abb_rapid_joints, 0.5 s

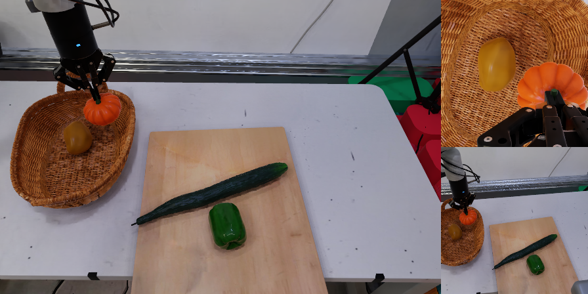R joints 66 59 109 -70 -35 -86 64, 499 321 155, -1 0 -100, 86 -51 -1, 6. Camera 149 -203 627, 57 31 -76, 49 -87 1
MoveAbsJ [66.3,59.3,109.4,-70.2,-35.3,-85.7,63.7], vmax, fine, tool0;
g_MoveTo 6.0;

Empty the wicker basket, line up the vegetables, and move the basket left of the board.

MoveAbsJ [68.2,61.7,110.4,-73.0,-33.8,-86.5,67.0], vmax, fine, tool0;
g_MoveTo 0.0;
